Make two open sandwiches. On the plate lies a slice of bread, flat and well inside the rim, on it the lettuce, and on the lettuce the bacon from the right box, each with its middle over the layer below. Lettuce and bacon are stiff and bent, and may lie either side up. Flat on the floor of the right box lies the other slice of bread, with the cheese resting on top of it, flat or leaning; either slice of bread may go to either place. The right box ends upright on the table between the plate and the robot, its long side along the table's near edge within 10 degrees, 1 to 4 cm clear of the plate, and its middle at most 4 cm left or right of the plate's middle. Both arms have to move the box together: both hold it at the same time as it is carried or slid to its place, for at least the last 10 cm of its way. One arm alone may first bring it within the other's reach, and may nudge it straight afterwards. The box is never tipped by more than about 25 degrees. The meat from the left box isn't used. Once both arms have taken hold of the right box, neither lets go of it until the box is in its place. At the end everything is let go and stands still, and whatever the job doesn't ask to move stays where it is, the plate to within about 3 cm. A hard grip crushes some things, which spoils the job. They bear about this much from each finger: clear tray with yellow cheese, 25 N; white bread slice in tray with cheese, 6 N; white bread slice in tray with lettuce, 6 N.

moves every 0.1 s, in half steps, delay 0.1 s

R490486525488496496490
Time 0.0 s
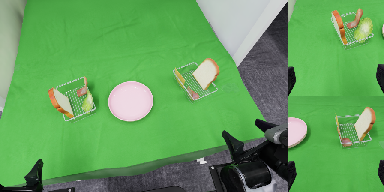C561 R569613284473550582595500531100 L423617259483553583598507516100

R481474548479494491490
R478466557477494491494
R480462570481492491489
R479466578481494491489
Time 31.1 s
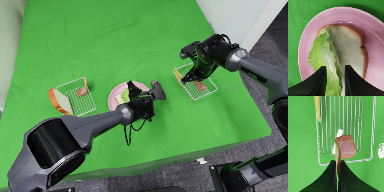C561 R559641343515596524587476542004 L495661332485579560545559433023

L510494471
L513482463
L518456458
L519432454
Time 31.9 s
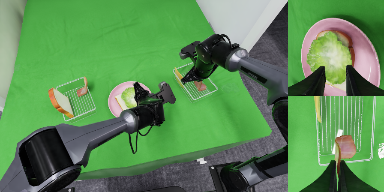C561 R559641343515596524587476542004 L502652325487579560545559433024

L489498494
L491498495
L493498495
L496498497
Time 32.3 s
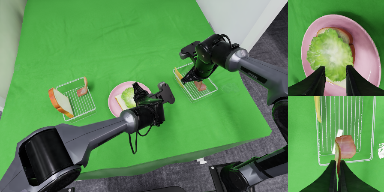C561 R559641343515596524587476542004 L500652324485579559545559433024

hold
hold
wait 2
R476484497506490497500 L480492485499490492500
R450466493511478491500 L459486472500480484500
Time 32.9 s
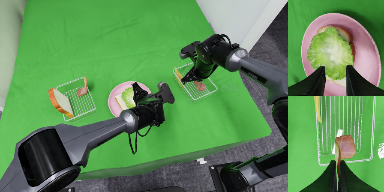C561 R558641343515596525587476542004 L500651324485579559546559433024

R447462493513476492500 L454488469500478484500
R437466491516472488500 L444488466501472480500
R432470493518468486500 L437488463501468476500
R448478495514476488500 L452492471501476480500
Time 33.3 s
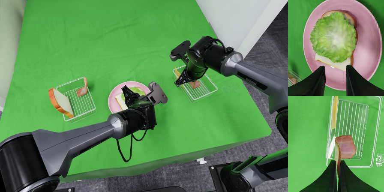C561 R548636341514593535577468555004 L491647317484580558560555441024

R444494494516474488500 L450490471501474478500
R436506493518472486500 L444490466501472476500
R448508497516478490500 L454494471501476480500
R440516496516474488500 L450492471501474480500
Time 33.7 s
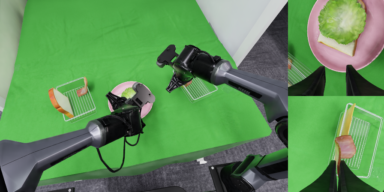C561 R538635340513588545566458563004 L483644312484581557573548452024

R434526495516470486500 L444490466499472478500
R446526495512476488500 L454494471499476480500
R438528493514472488500 L450492469501474480500
R430530494516470486500 L444490464501470476500
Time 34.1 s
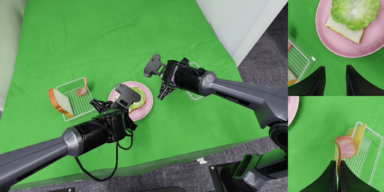C561 R529638339511584553554450568004 L475641306485582555583541463024

R444524496514476488500 L454494471501476480500
R436526493514472488500 L450492469501474480500
R430526492516470486500 L444490464499472478500
R446522495514476488500 L454494469499476482500
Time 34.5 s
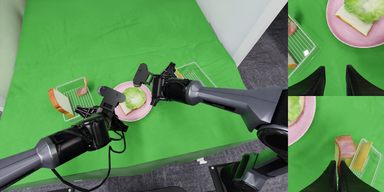C561 R518642337507579561539442571004 L466637301486583555592531476024

R439520491516472488500 L448494467499472480500
R430518492518468486500 L441492461499470478500
R446516495514476490500 L450496469500474484500
R441514492514474490500 L450494469500474484500
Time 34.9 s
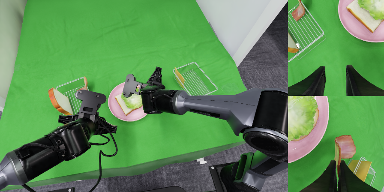C561 R508645336501574567523434572004 L459634295489584554598519490024

R440508494514476490500 L450494471498476486500
R442506496516476490500 L448494469498476486500
R456502498511484493500 L463502477497482490500
R462500499511486495500 L469504479497484492500
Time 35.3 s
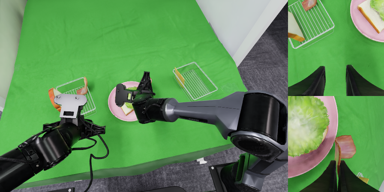C561 R501647334496570571510429570004 L452632291490584553599511501024

R464500499509488495500 L470504482497486494500
R464500499509488495500 L472502484499486494500
R466500499508488497500 L474504484499488494500
R470498500508490497500 L478506487497488495500
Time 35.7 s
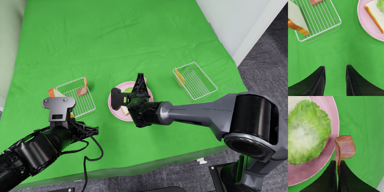C561 R497647334493568573504427568004 L449630289491584553600506507024

R472498500508490497500 L480506487497490495500
R472500498506490497500 L480506487497490495500
R472500498506492497500 L479504489499492496500
R476500499506494499500 L481506491498494498500
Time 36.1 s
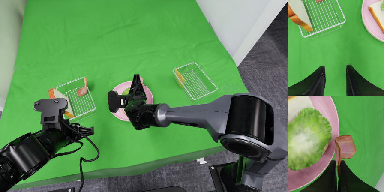C561 R494647333490566574500426567004 L446630287491585552599502513024

R482498501504494499500 L487508494
R488498502 L493510495
R490498503 L494512497
R492498503 L494512497
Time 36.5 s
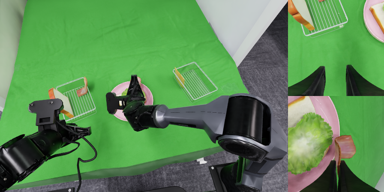C561 R492647333489566574498425566004 L445629287492585552599501514024

R492498503 L494510497
R494498503 L496508499
R496498501 L498504500
hold
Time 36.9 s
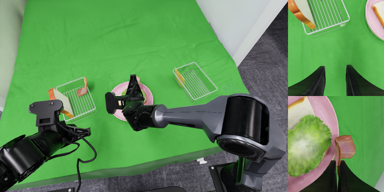C561 R491647334488565575497425566004 L444630286491585552599502514024

hold
hold
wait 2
R499508508
R494516515
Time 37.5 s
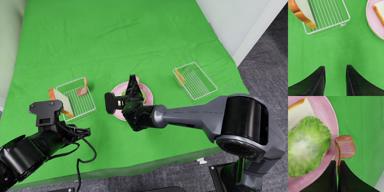C561 R491647334488565575497424565004 L444630286491585552599502514024

R494524515
R494530513
R497532510
R497532508
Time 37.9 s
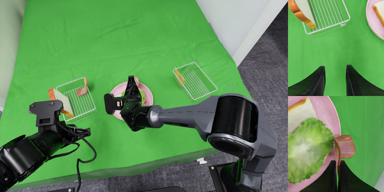C561 R490652335489565575496424565004 L444630286491585552599502514024

R498524500499502504514
R499520494497502504512
R502520486498500502515
R505520480498500500508
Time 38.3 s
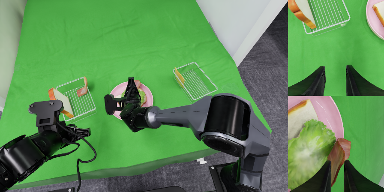C561 R489654336489564576498423564019 L444630286491585551599502514024

R504526470498500500506
R505530466
R507524461
R508518457
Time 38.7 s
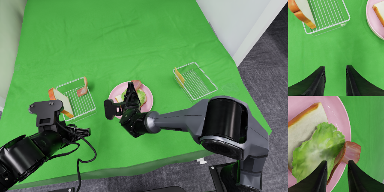C561 R489657331488564576498424565024 L444630286491585551599502514024

R509500451
R509484449
R512456445
R512432443
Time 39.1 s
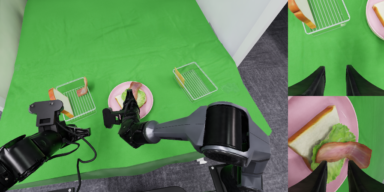C561 R488655323488564576497423564024 L444630286491585551599502514024

R513448461
R513472480
R509492493
R508496497
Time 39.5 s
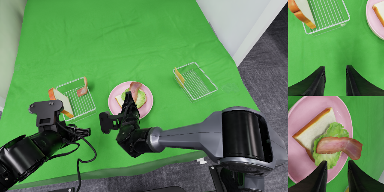C561 R488649318488564576496423564024 L445630286491585551599502514024

R506496499
R508496501
R506496501
R504498501
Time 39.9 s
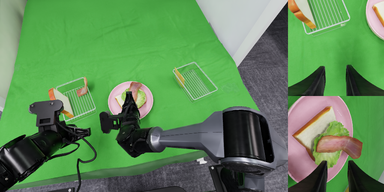C561 R489648317489564576497424564024 L445630286491585551599502514024

hold
hold
hold
R524504519492496497500
R545506541486492496500
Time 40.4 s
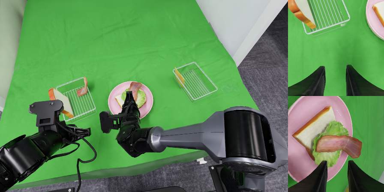C561 R490648318489565575498424565024 L445630286491585551599502514024

R559510555480488495500
R541510540484490498500
R539506538482488498505
R543504542482488498505
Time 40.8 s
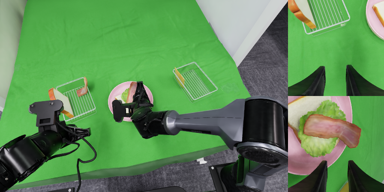C561 R499649326489572569494430571026 L445630286491585551599502514024

R551502552478484495500
R539502540484488498500
R537500537484486498500
R539496540482486499500
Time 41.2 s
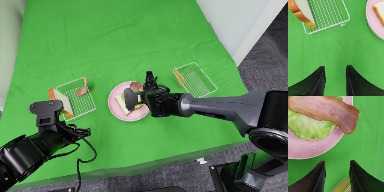C561 R509648335488578561488438577029 L445630286491585551599502514024

R546492549480484497500
R531490541486488500500
R528484544486486502505
R533482551486488502505
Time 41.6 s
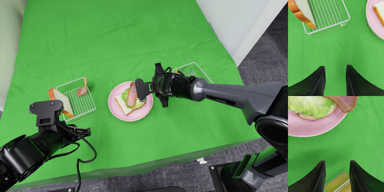C561 R518648341489585551482448583031 L445630286491585551599502514024

R542480560484484502500
R532486547488488500500
R536494547486488498500
R543502550482488498500
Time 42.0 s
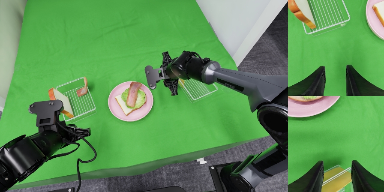C561 R525645349486589543477455586033 L445630286491585551599502514024

R552502560480488495500
R538504546486490498500
R538512544484490498505
R543520550482490498500
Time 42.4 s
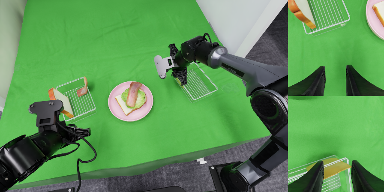C561 R533645357485593534471464589035 L445630286491585551599502514024

R553524558480488495500
R540520544486492496500
R539526540486492498500
R542534546486492498500
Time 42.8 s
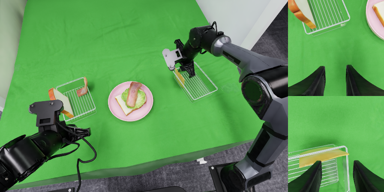C561 R541648364487596524466473590037 L445630286491585551599502514024

R545540551484490498500
R539536542486492498500
R532534535488492498500
R526530530490494499500
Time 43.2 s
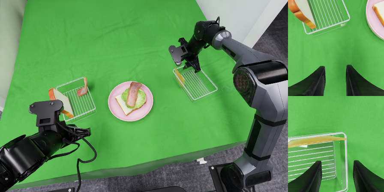C561 R548653371487598516462480590037 L445630286491585551599502514024

R524528530492494499500
R523526525492496499500
R517522523494496499500
R514518518494498499500
